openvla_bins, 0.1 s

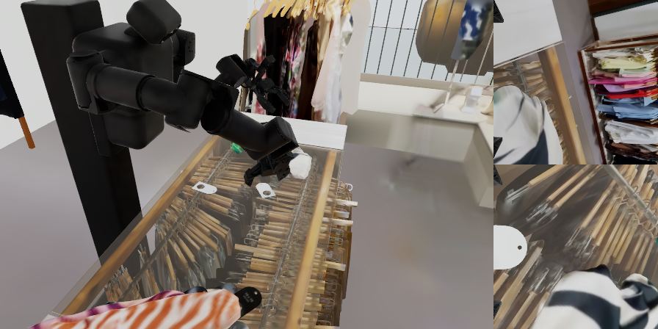R 59 64 1271, -16 48 86, 95 -16 26, 103. L 158 -230 1517, 62 77 -16, -65 39 -64, 103. Camera 759, 0 -85 -53

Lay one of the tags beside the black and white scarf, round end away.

128 129 128 128 128 128 238 128 128 128 128 128 128 255
